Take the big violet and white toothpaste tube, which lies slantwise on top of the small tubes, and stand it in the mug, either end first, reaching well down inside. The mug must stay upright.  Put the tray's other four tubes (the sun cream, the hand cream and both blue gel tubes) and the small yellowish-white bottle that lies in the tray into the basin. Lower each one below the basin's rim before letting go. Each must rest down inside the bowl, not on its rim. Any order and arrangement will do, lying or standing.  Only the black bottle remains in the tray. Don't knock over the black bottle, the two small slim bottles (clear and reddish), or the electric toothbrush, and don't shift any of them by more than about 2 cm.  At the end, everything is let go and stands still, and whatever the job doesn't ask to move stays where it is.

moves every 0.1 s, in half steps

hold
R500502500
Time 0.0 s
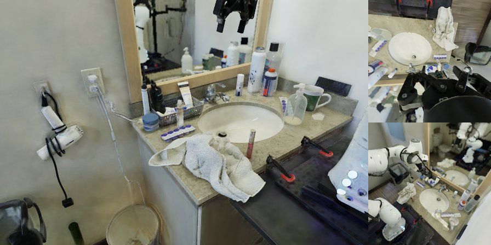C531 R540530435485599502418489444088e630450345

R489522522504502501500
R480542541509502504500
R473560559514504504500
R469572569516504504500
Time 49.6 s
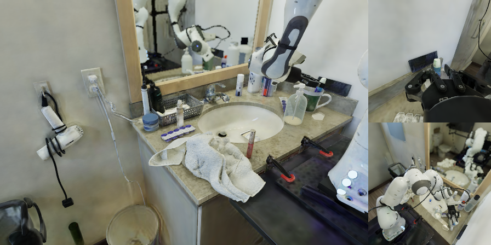C531 R664593490595528489489499401045e609482421

R501510504501500504511
R501510502
R501510502
R502508499
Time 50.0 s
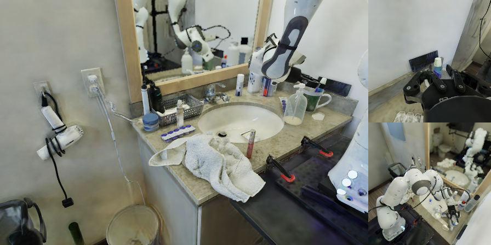C531 R664594490595529490489500401051e609482421

R502504499
hold
hold
R495500497
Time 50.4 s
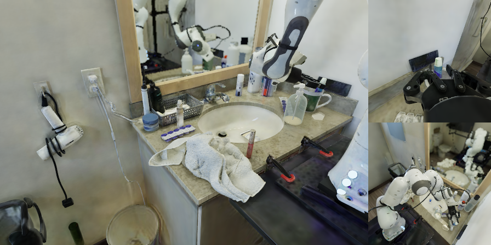C531 R664594491595529489489500401051e609482422

R495500497
hold
hold
hold
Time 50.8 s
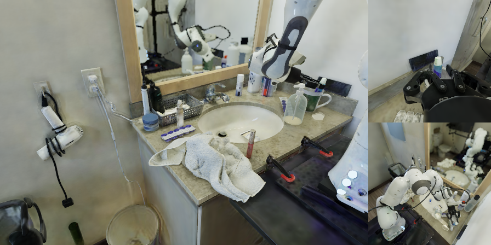C531 R663594490595529489489500401051e608482421

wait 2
R480486502
R459474503
R433462506499498502500
R417450507499498504500
R408440505498500507500
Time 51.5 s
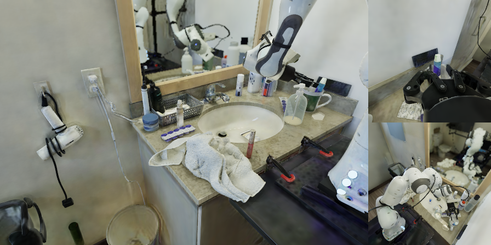C531 R655592492594531490490500401051e605481420

R405442503496500516500
R405450503492498525500
R407456503492498529500
R408462499490498532500
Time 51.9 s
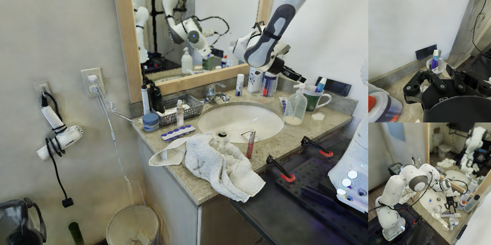C531 R640587494590542490490497400051e604477416

R407468495491496536500
R405476495492496538500
R406482491494494537500
R407486486494494537500
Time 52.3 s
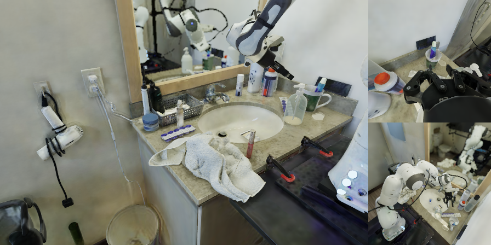C531 R625585493582557490493492401051e604473412

R408490482494494537500
R409494478492496538500
R410494475492496538500
R411494473493494535500
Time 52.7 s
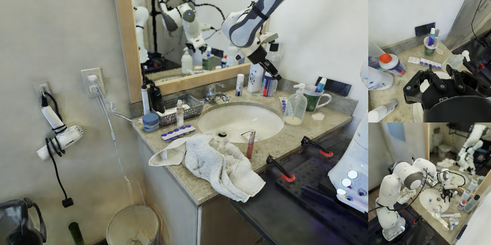C531 R610586491570570488495488401051e604470409

R411496471493494535500
R412496468493494535500
R414498466493494535500
R415496463495494535500
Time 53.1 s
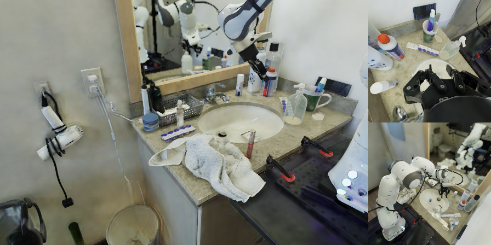C531 R594587488557581487499485401051e604468407

R416496461495494533500
R416496461495494533500
R416498461495494533500
R416500461495494533500
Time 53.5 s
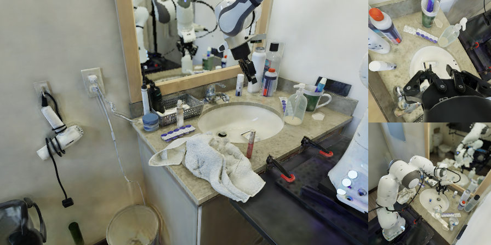C531 R580588484543589485503482402051e604467405

R417500463494494531500
R418502465496494530500
R416502467495494528500
R416504467495494528500
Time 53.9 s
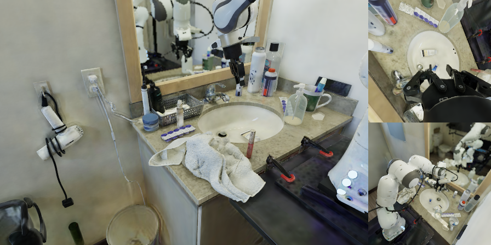C531 R565589481529594484507481402051e604467405

R415508470495494526500
R414512474495494526500
R414516476497494526500
R412520481496494524500
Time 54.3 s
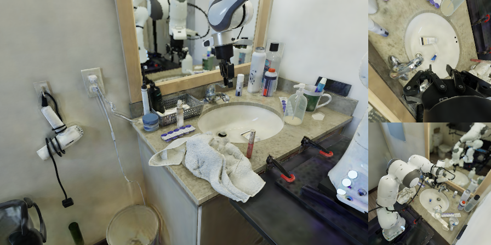C531 R551590477517597483511481403051e603467405

R410524483496494522500
R407524486494494522500
R404526491495494520494
R399526497495494520494
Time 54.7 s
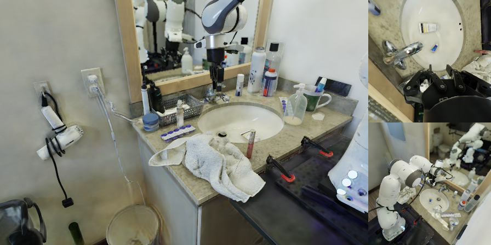C531 R538594475507598481514480403049e601470407

R398526497495494520494
R396528498495494518493
R394528500495496518495
R394528500497496518500
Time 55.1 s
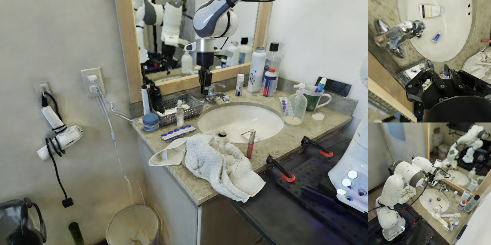C531 R524598474499598480517480404039e597475412

R393528503497496518500
R397528502497496518500
R405526502496496516500
R422520503497496513500
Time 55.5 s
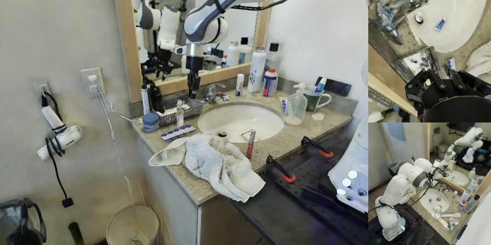C531 R511602474492597478519480404040e593481415

R433516504497496511500
R443512503496498509500
R449508504498498509500
R455506502498498509500
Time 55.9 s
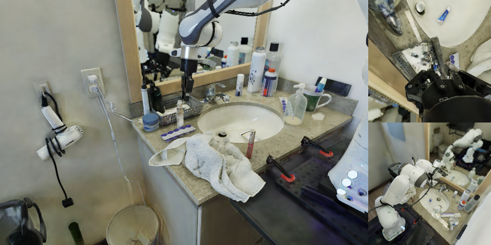C531 R504604474488597478520480404040e591485417

R461504501498498507500
R465502499498496507500
R466502499500496506500
R468502498500496506500
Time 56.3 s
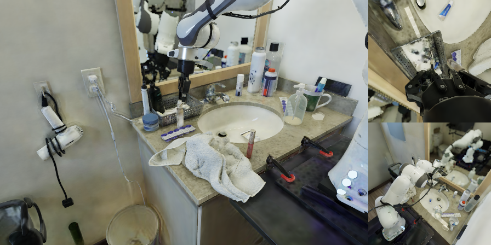C531 R500605474486596477521480404040e589488418

R468502498499496504500
R475500499
R481500499
R487498499
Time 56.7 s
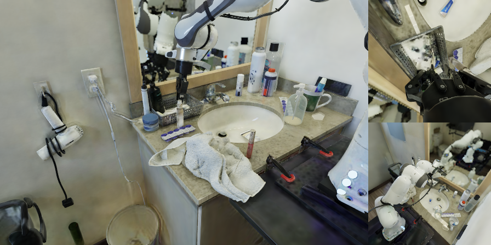C531 R498606474485596477521481404040e588489419

R489496499
R491496498
R491496498
R493496498
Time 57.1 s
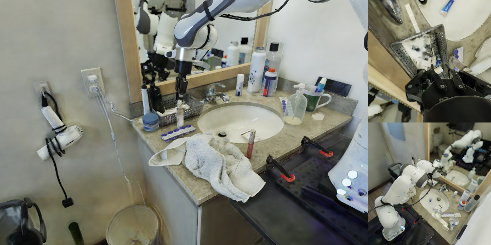C531 R497606474485596477522481404040e588489419

R497498497
hold
R504500499
R506498498
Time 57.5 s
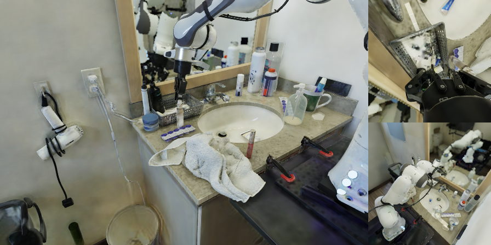C531 R496606474484596477523481405040e588490419

R504498499
R504498499
hold
hold
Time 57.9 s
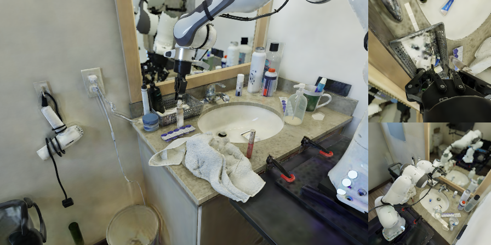C531 R496605474485596476523480405040e588490419

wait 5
R504520505502502499491
R507540509505506496491
R505562509505508496493
R501574510507508496500
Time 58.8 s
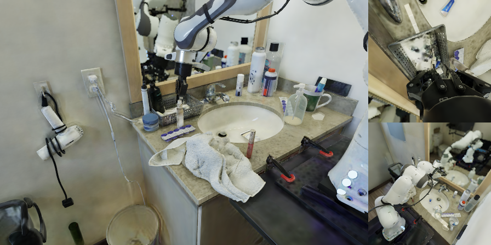C531 R497609474486596476522480405031e588491420

R499570511507508496500
R494564508508508498500
R490552509508506498500
R488542510506506498500
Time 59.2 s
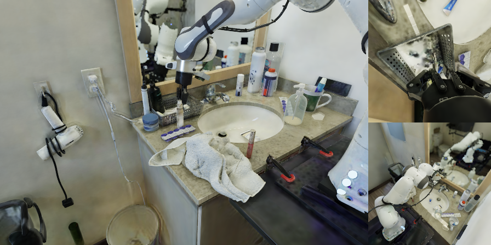C531 R498618473486596477521480404031e587496422

R489530511506506498500
R489526511508506500500
R487524514508506500500
R489524511508506500500
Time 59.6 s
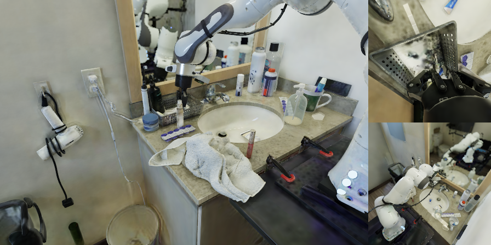C531 R498621473486596477521480404031e586497422

R491522511508506498500
R491518511508506498500
R491512513506506498500
R492510517513514494500
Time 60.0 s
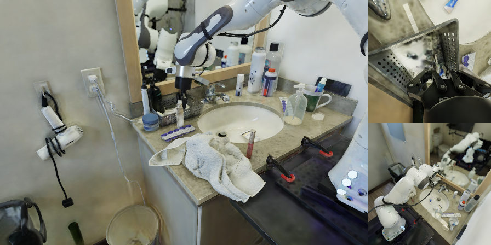C531 R497623473486596477521480404031e585498422

R491512519518522489500
R491512519523528485500
R492510515525532485500
R495504512520524488500
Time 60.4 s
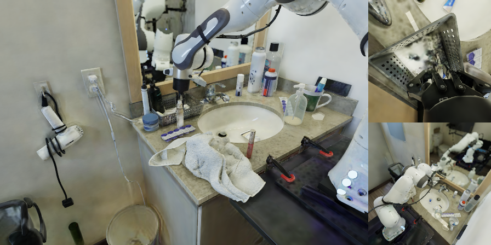C531 R496624475490598485509486401031e582498420

R501502510514516492500
R508502508511510495500
R511502509510508497500
R511502509508506498470
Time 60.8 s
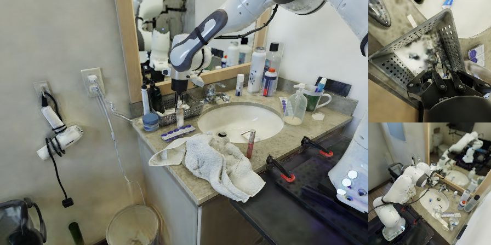C531 R495625475491599488505488401029e580498419

R510502507508506498470
R509500504506504498473
R508500498506504498483
R507500496504502499484
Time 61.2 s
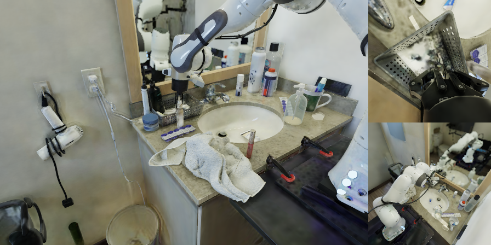C531 R495625476491599490504491401017e579497418

R507500496501502498484
R507500496
R503500497
hold
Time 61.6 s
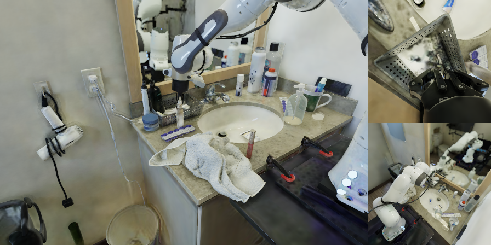C531 R496625476492599491503491400017e579496418

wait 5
R502498499
R504496501
R516462504
R527428507
R537388504
R541354499498502501490
